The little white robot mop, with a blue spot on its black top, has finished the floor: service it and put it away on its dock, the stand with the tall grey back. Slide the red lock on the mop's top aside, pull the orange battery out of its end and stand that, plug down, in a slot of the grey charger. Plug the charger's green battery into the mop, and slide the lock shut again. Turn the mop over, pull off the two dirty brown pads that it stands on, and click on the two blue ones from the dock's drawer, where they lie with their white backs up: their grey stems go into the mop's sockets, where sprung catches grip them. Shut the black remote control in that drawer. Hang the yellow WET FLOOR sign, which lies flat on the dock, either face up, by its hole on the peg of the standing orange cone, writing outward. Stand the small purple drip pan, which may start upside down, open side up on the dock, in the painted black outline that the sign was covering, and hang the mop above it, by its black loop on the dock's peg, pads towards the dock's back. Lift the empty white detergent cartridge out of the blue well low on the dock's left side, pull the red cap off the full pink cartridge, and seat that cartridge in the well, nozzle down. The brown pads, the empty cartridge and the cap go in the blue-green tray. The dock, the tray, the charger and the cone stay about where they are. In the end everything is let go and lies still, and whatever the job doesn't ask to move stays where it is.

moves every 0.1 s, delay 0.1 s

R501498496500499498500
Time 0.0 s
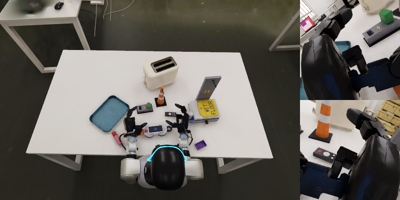C560 R531734364414492551549458576094e545744287 L484739364579507561552546428094e474745281

R502497493500499495500
R505492484500498490495
R507487478501497486495
R508479470503494481493
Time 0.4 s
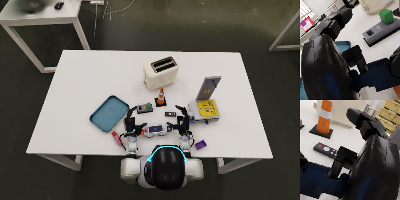C560 R533736360414500551546459579093e547744283 L484739364579507561552546428094e474745281

R506470467506492478494
R507469466506492477491
R508472466505493477493
R510475472505493476492
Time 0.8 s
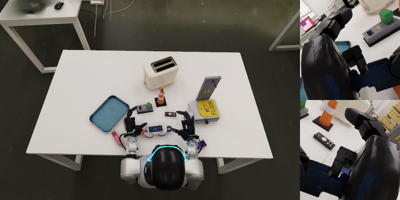C560 R536730349412522542527451583086e554743274 L484739364579507561552546428094e474745281

R510478477506493476494
R510483486505493476494
R511487492505493476500
R512490497505493476495
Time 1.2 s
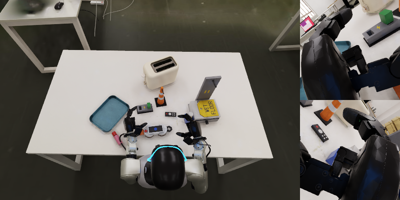C560 R539726342417545534505445584079e563740271 L484739364579507561552546428094e474745281

R513491499505493476495
R513491499505494476494
R513492500504494476500
R513492500504493476495
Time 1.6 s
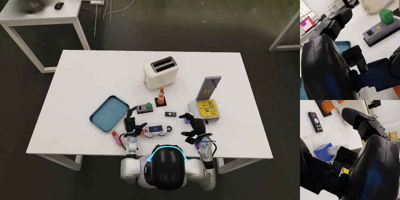C560 R543725341429565527483447583074e571736274 L484739364579507561552546428094e474745281

R513491500505493475500
R514492500505493475495
R514492501505494475500
R514493503504493476494
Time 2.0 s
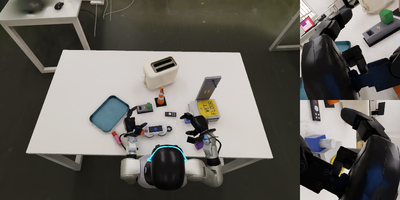C560 R547724341447582522461454580070e578730278 L484739364579507561552546428094e474745281

R514493504504493476495
R515496510504493475493
R515499515504494475495
R515504523504493476492
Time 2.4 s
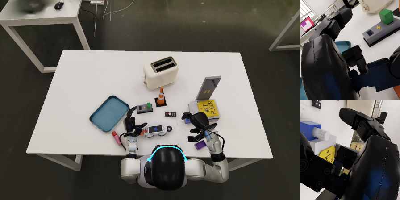C560 R551724343470593519443466575064e584724283 L484739364579507561552546428094e474745281

R515507529503493476494
R515508532503494477491
R513508529502495480493
R512506525503496483495
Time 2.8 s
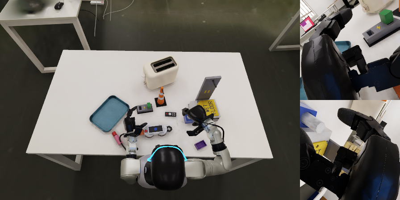C560 R554727352493598519430482569056e586719292 L484739364579507561552546428094e474745281

R509502515503497489500
R509499513503498491495
R507495513504497492495
R507492516505497492500
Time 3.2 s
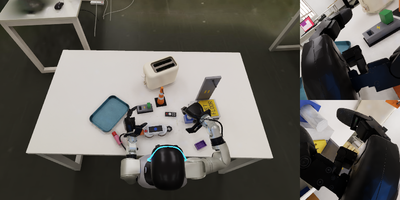C560 R556731357506598517426493567052e585717297 L484739364579507561552546428094e474745281

R506494513504498493500
R506493512504498494500
R505491509505498496500
R504491510505498496500
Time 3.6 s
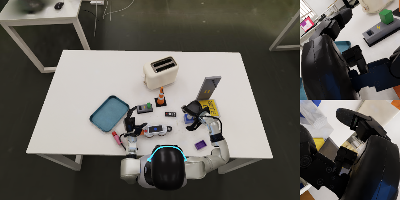C560 R557733360513598517424499565051e584716301 L484739364579507561552546428094e474745281

R504490510505498496500
R504490511505498495500
R504489508505499497500
R502488507505499499500
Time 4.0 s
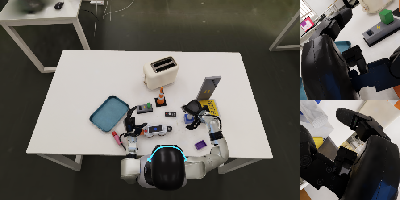C560 R558734362518597518423502564051e584715302 L484739364579507561552546428094e474745281

R502486505505500500500
R502486505505499500500
R502486505505499500500
R502486505505499500500
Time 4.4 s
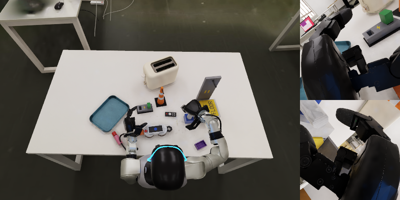C560 R558734362518597518423503563051e583715303 L484739364579507561552546428094e474745281

R502486505505500500500
R501485505505500500500
R501485505505500500500
R501485505505499500500
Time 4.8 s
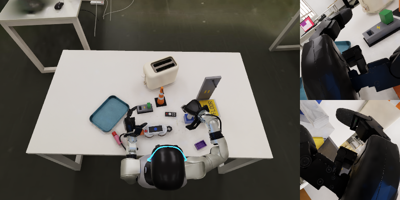C560 R558734362518597517423503564050e583715303 L484739364579507561552546428094e474745281

R501485505505499500500
R501486505505499500500
R501486505505499500500
R502486505505499500500
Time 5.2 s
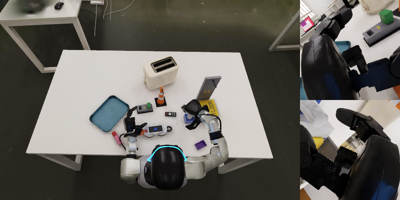C560 R558734362518597517423503564050e583715303 L484739364579507561552546428094e474745281

R502486505505499500500
R502486505505500500500
R501485505505500500500
R501485505506500500500
R501486505506499500500
